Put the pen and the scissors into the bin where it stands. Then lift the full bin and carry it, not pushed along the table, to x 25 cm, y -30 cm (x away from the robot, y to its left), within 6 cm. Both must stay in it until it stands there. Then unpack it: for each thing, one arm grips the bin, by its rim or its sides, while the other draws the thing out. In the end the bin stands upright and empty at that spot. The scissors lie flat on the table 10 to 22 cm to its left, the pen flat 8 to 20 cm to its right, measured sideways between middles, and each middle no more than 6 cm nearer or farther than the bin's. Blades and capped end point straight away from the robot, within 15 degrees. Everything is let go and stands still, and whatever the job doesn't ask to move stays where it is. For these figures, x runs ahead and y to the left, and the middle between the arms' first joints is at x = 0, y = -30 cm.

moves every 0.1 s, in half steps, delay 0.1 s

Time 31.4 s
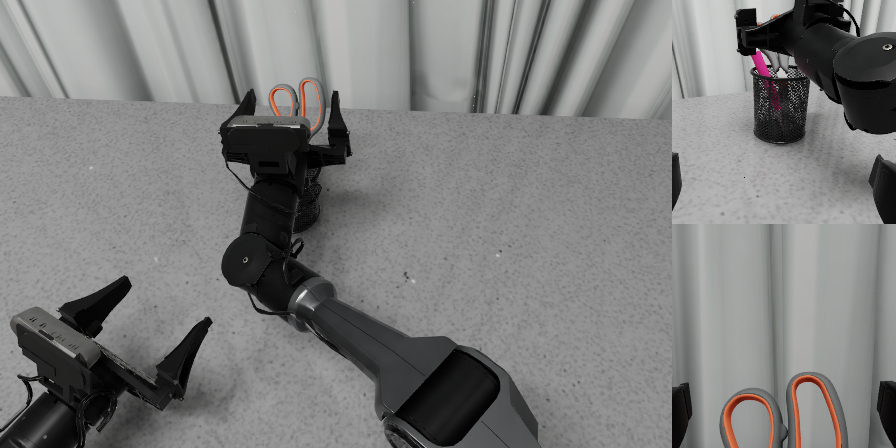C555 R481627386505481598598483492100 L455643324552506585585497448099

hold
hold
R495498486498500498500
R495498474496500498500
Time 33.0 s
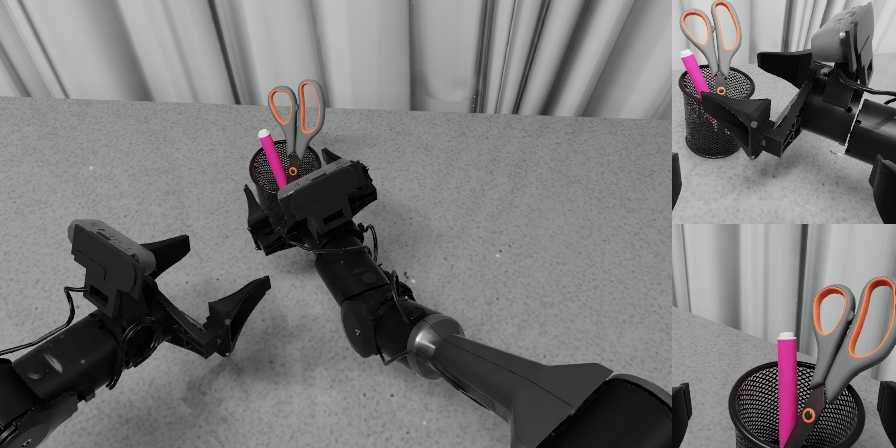C555 R481641361443512581580488558100 L476624326562533571578477442099

R532568496470486498500 L557422471452496509500
R528554505478494501500 L552426467455492512500
R517528509488502507500 L548428461457488512500
R513510513495506510500 L542430458459484514500
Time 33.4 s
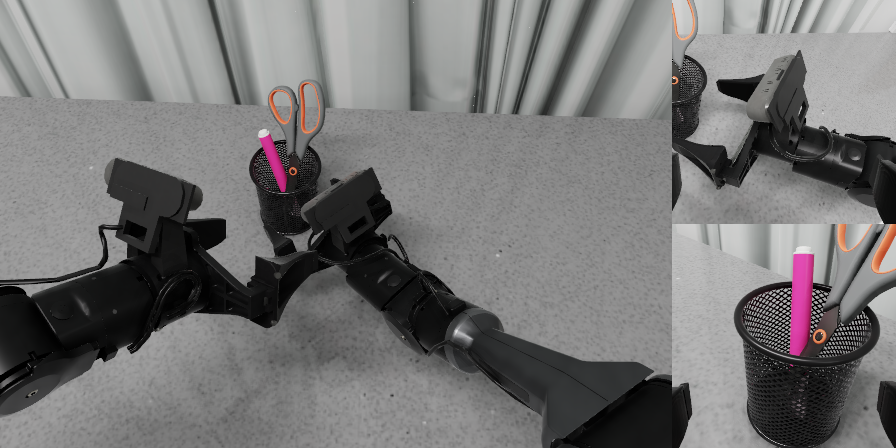C555 R485650358436527572573490568100 L488609321560551561580466451099

R509502516497508512500 L524446467469484512500
R511500517497510514500 L509462474479484511500
R511498517497510514500 L491482486488488509500
R511498517499510514500 L484492497496492506500
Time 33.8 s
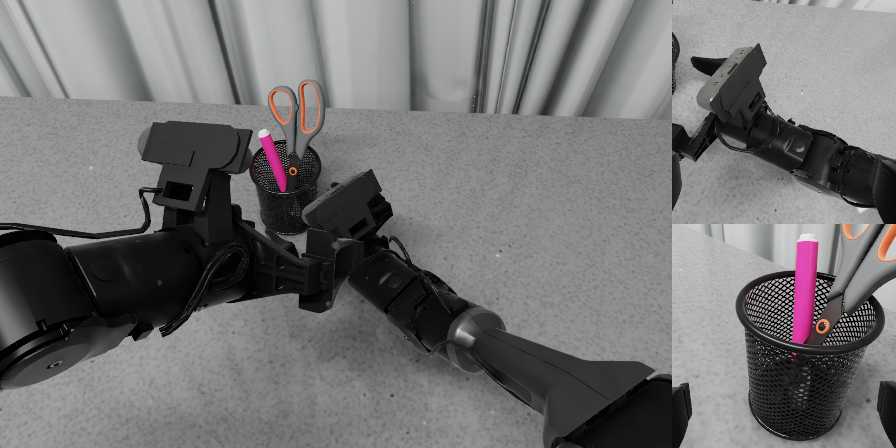C555 R486651358436528572573490568100 L495601315555563555584462461099

R509498518499508512500 L480496503500494506500
R507500514499508510500 L480496503502494504500
R503504510498504506500 L480496503502494504500
R500502506 L480496503502494504500
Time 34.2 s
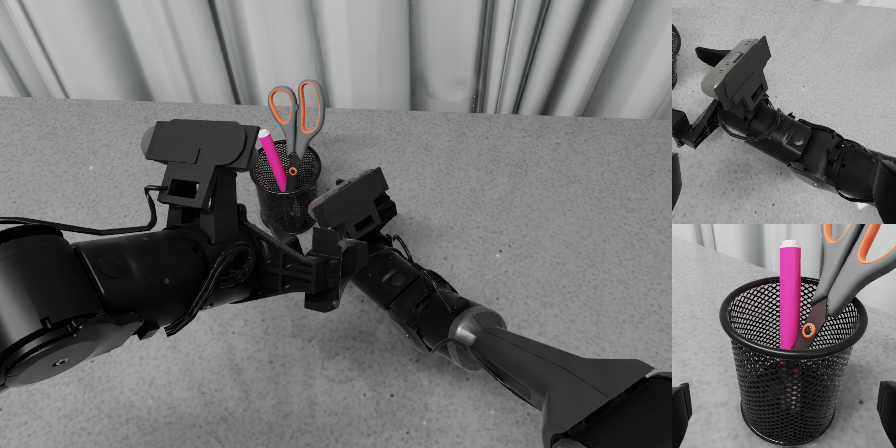C555 R487650360438525574576495565100 L495602316554564556584462462099

L482496503502496504500
R498496502 L486494501
R498496500 L490494499
R498496500 L494494500
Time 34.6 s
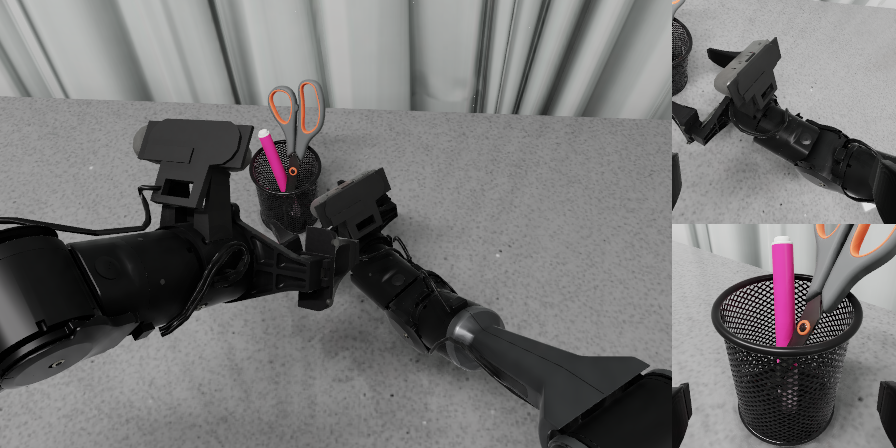C555 R487650360438525575576496565100 L493601316552564557586464463099

hold
hold
hold
hold
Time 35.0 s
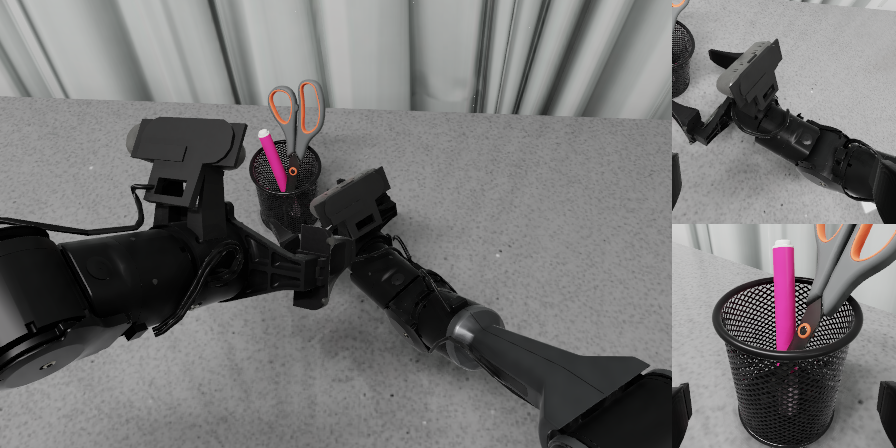C555 R487650360438525574576495565100 L492601316552564557586464463099

hold
R496502504
R493504510
R485508521
